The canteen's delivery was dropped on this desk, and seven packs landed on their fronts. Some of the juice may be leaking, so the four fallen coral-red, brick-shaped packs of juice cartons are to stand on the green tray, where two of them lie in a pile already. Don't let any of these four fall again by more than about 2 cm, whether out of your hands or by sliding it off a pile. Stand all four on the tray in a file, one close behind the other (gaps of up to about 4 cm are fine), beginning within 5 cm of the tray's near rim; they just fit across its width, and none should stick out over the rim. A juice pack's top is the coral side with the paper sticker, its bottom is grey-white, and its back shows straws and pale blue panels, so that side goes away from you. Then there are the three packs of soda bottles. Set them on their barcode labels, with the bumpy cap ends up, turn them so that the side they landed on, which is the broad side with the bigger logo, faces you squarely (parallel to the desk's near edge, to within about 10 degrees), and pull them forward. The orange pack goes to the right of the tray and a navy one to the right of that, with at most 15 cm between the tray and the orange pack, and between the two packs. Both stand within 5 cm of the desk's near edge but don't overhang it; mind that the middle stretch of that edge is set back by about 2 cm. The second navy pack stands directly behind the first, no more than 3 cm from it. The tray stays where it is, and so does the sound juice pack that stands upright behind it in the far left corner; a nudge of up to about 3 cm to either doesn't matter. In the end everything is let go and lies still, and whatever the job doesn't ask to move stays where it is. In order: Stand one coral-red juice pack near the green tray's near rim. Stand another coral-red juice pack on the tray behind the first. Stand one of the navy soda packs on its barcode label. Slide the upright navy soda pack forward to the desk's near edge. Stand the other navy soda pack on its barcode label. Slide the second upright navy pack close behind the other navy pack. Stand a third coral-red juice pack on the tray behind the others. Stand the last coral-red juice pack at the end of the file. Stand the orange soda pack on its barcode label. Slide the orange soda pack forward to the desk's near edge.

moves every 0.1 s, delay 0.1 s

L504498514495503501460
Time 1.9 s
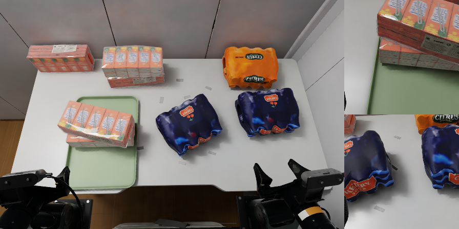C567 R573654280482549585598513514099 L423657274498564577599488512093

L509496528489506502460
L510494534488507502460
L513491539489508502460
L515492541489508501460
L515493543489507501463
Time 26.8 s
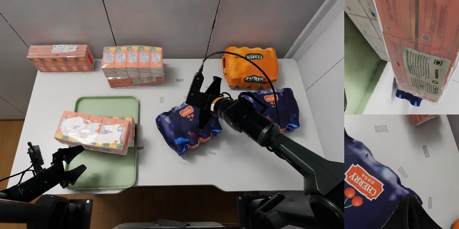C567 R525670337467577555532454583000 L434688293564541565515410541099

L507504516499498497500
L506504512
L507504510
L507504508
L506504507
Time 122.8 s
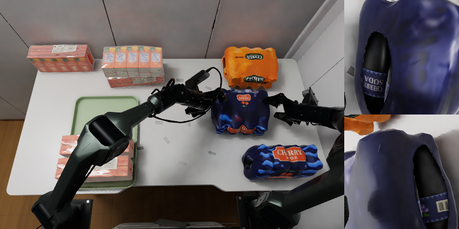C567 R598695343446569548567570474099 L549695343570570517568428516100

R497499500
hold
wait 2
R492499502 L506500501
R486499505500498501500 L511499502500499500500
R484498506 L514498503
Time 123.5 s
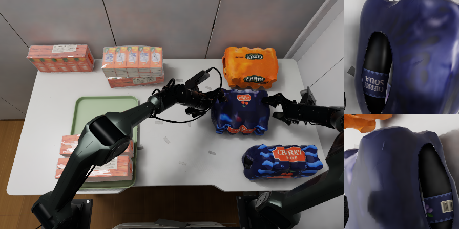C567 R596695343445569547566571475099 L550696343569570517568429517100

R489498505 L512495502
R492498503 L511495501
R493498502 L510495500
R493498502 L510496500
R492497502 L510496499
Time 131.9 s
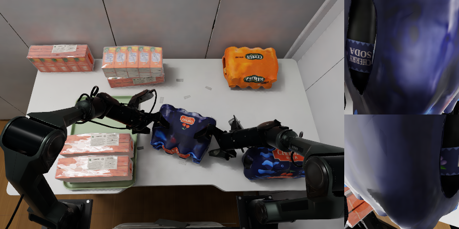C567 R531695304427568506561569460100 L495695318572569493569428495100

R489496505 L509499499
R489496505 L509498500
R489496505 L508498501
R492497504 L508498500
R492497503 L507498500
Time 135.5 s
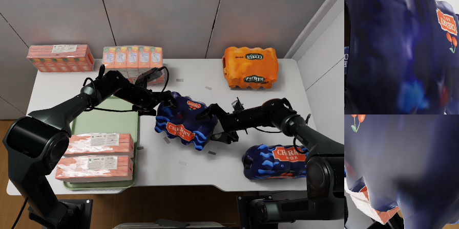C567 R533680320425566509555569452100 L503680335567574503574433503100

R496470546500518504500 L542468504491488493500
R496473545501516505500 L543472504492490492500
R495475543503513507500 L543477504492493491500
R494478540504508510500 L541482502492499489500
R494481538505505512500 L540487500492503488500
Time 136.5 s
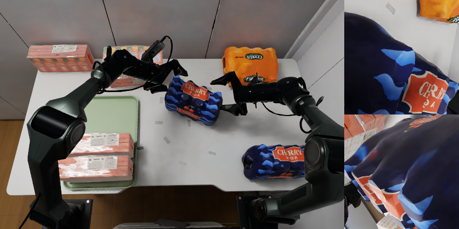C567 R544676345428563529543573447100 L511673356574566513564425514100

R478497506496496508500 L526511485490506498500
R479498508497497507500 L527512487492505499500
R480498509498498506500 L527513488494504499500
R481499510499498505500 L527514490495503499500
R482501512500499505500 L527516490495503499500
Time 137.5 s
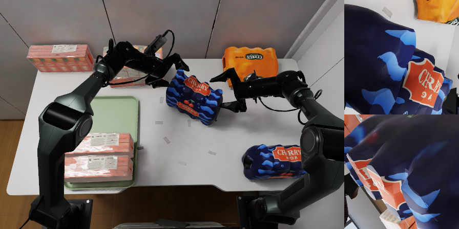C567 R543677347424561522542572445100 L512673360574566511564425515100

R484502510501500503500 L526518481494504499500
R484502509501500503500 L526518480493504499500
R484502509502501503500 L526518480494504499500
R485502509502501503500 L526518480494504499500
R485502509502501503500 L526518480494504499500
R491502504501500501500 L515511489496503500500
R497502500500499500500 L504505497499502501500
R501501496500499499500 L496500503501501501500
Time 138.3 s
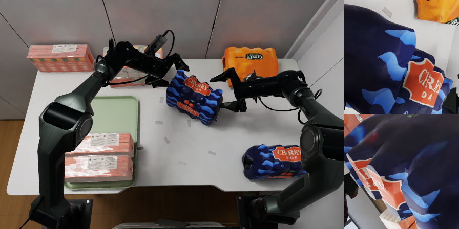C567 R543677347424561522542572445100 L512673360574566510565425514100

R509485491 L489486508
R517469487501499498500 L482472512
R512462487505494495500 L468476512501497508500
R504462490509488492500 L455488511502492514500
R497473494512485489500 L451498501504490520500
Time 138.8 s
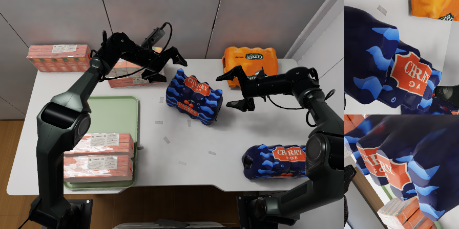C567 R548666344427565522551572453100 L504666361569572510570430514100

R492481495513483488500 L452498492505489521500
R489488497513483489500 L457495484506490521500
R489491498513483489500 L463491480507490519500
R490494499509487492500 L475491484507493514500
R491495499509487492500 L476490483507494513500
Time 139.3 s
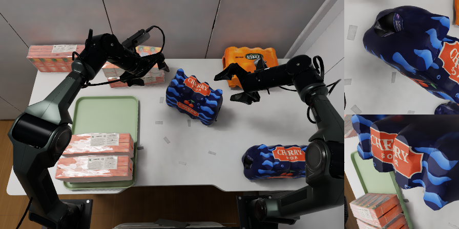C567 R546663344433572519568569475100 L490662351548586520584449518100

R490495500509487492500 L474489481508494514500
R491496500509487493500 L475489481508494513500
R490496501509486492500 L473488480508494513500
R490497501510485492500 L471489479509494513500
R490498501508486493500 L474491483508494511500
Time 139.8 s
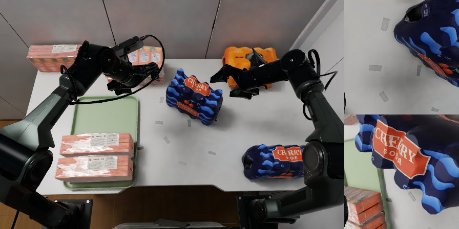C567 R544662344438576518577564494100 L481658341532591527591462519100

R489501501509485492500 L476492486508495510500
R488502503510483490500 L478493488507496509500
R487502504511481488500 L485495494506497506500
R487502505511481488500 L491497500504498503500
R488502504511481488500 L495499504503498502500
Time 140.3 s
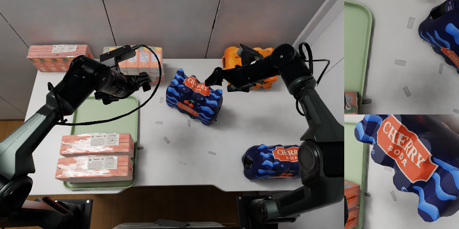C567 R540662345445582515583552520100 L475655334522592533593470520100

R488503504511480488500 L497500505503498501500
R488503505511480488500 L497500505503498501500
R488502506511480488500 L497499505
R487502506511480487500 L498499505
R487502505511480487500 L500499504
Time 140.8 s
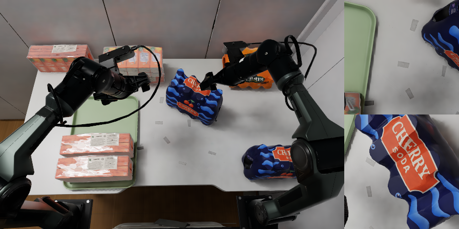C567 R537662346455588515581533548100 L474656334520592535593471521100

R487503506511480487500 L500499502
R487503507511481487500
R486505508510481487500
R486505509510481487500
R485510510509481487500
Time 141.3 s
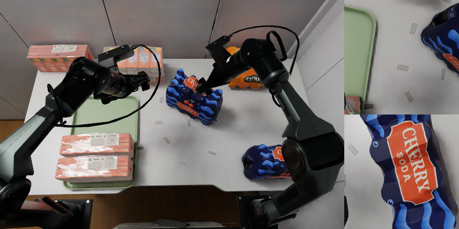C567 R533664348467593517569512572100 L474655335520591536593471521100

R486514510507482488500
R488513508505486491500
R491512506503491494500
R492511505501494497500
R493510505501496498500
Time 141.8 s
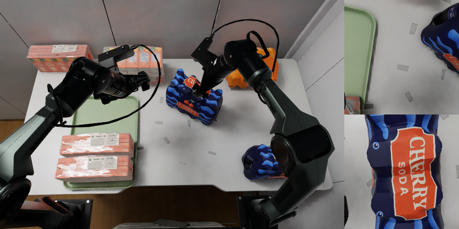C567 R530669350475595516556501583100 L474655335520591536593471521100

R493509504500497499500
R493509504
R493508504500498499500
R493508504
R493506502
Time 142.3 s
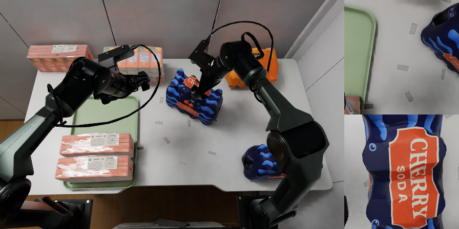C567 R530673351477596514555501584100 L474655335520591536593471521100

R494503502
R494501502
R495501501
R495501501
R495501501
R495501501
R497501501
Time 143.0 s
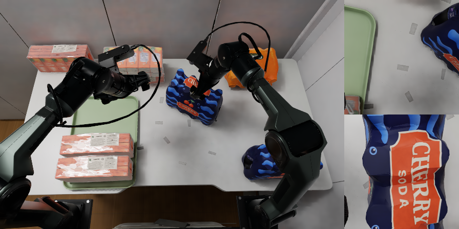C567 R528674351476596515554500584100 L474655335520591536593471521100

hold
hold
hold
hold
R499503501500498500500
R497507501500497500500
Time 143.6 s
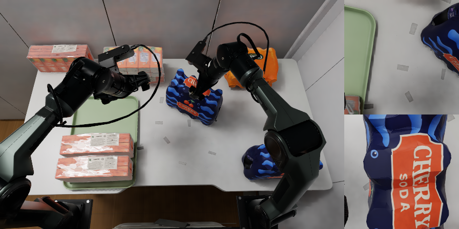C567 R528674351476596515553500585100 L474655335520591536593471521100

R497512501500497500500
R497513500
R498514499
R499514498
R499513498
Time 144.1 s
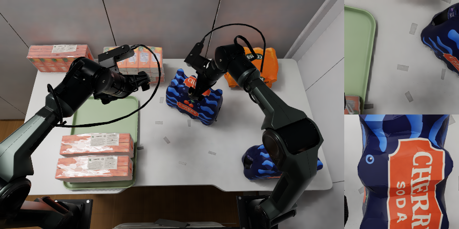C567 R527678352476596516551499586100 L474655335520591536593471521100

R499512497
R498512497
R498511497
R499509497
R499506496
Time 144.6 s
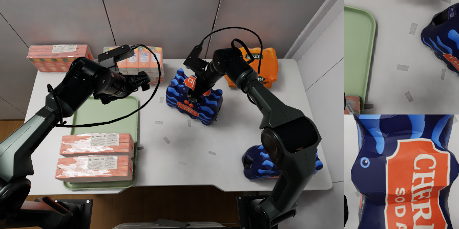C567 R527681353477596516551498586100 L474655335520591536593471521100

R499504496
R499504496
R500503496
R500503496
R499503497
R499502498
hold
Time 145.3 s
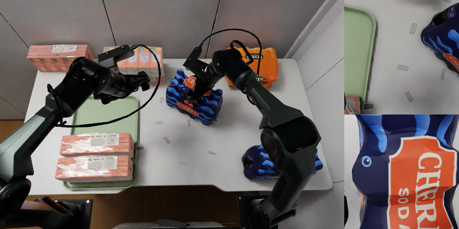C567 R527682352476596515551499586100 L474655335520591536593471521100

R500500499500500500460
R500500500500500500460
R500500500500500500460
R500500500500500500460
R500500500500500500460
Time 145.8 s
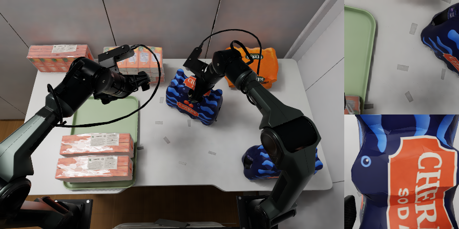C567 R527682352476596515551499586086 L474655335520591536593471521100

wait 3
R514501494498499497490
R528502488496497495490
R532502486496497494490
R540502481495494493490
R549503476494491492490
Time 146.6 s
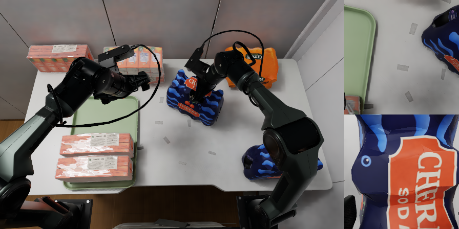C567 R529682350476596514549500587086 L474655335520591536593471521100

R556502474494490491490
R560502474494490490490
R561502474494491490490
R561502474494491490490
R561502474494491490490
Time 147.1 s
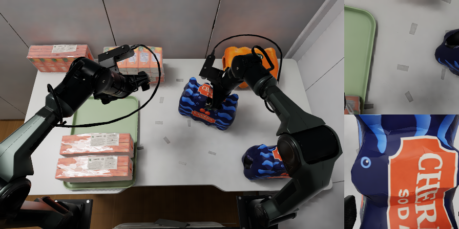C567 R544682343479597509538499593085 L474655335520591536593471521100

R561502473494491490490
R562502473495491490490
R561502473495491490490
R561502473495491490490
R561502473495490490490
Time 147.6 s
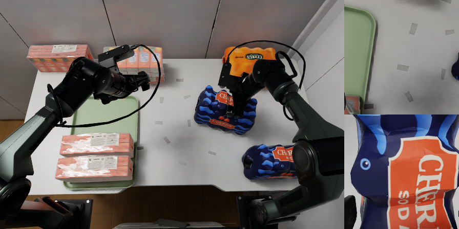C567 R560682336484598505527499596085 L474655335520591536593471521100

R560502472495490490490
R561501472495490489490
R561501472495490489490
R561501472496490489490
R560501472496490489490
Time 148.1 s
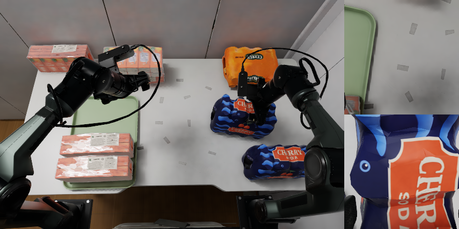C567 R576682330489599503515499599085 L474655335520591536593471521100

R558501473496490489490
R547501479496492491490
R543500480497493491490
R540500481497495492490
R539500482497495492490
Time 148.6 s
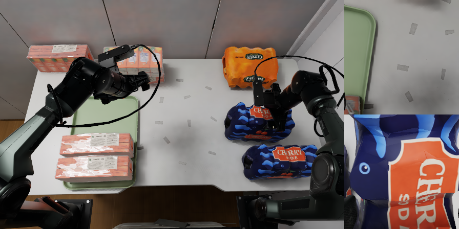C567 R589681324494600502506499600085 L474655335520591536593471521100

R538500483497495492490
R532500486497496493490
R530500486497497493490
R528500487497498493490
R528501486497498493490
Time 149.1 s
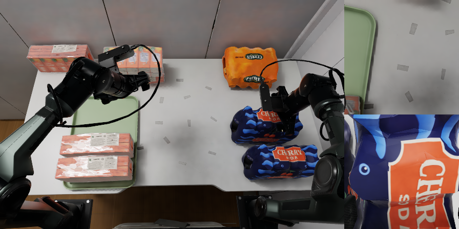C567 R593681323496600501502499600084 L474655335520591536593471521100

R529500486497497493490
R530500486497497493490
R530500486497497493490
R528500487497498493490
R525500489497499493490
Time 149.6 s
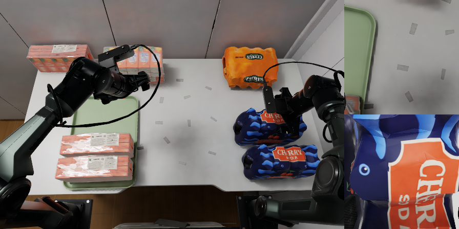C567 R597681321497600501499499600084 L474655335520591536593471521100

R522500489497500494490
R521500490497500494490
R521500490497500494490
R521500490497500494490
R521500490497500494490
R521500490497500494490
R521500490497500494490
R511500495499500498516 L495504514505499500500
R500500500500500501516 L489507528511498500500
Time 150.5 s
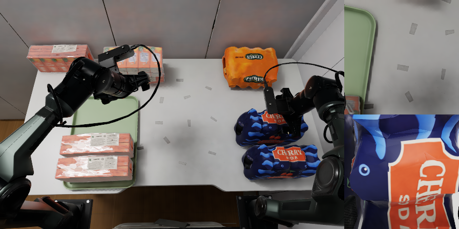C567 R597681321498600501498499600091 L474656336520590538593470521100

R496500501501500502513 L488508533513498500500
R495492502 L484508539516497500500
R498483501502501501500 L482509542517496500500
R500479501 L482510540516496500500
R492472506506502500500 L480511541516496499500
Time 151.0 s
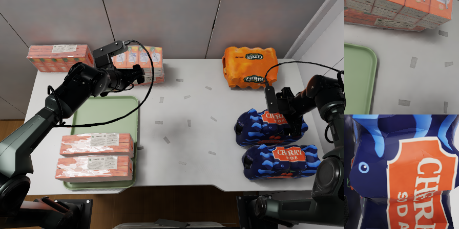C567 R597679322497600503499497600098 L468658349519581555592466518100

R484469511508504501500 L478511541517496498500
R480469514509506501500 L478511538516496498500
R475477519508508503500 L477510536516497497500
R470484522506509505500 L476510535516498497500
R466489524505510506500 L475510535516498497500
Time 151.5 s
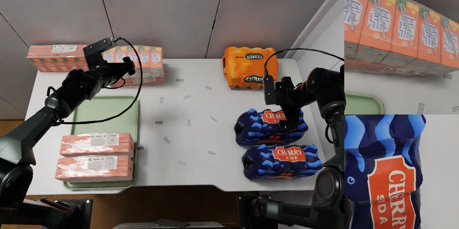C567 R588670328495599514505487599098 L459662363518566573590459514100

R476493517503508505500 L482508525511499498500
R475497519503508505500 L481507523511501497500
R473499523503509505500 L479506522511500498500
R479499519503507504500 L482506518509502497500
R476499521503508505500 L479507520509503495500
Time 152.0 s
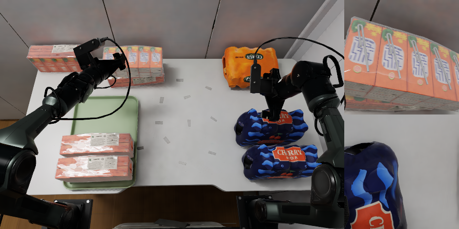C567 R576669335490598518515484598098 L451664372519553583589456508100

R485498515502506504500 L486506514506503495500
R478499520503508505500 L482509516507504495500
R473500523503509506500 L478511518509504494500
R466501528504510507500 L473513521511505492500
R475500521503508505500 L480511515508503494500
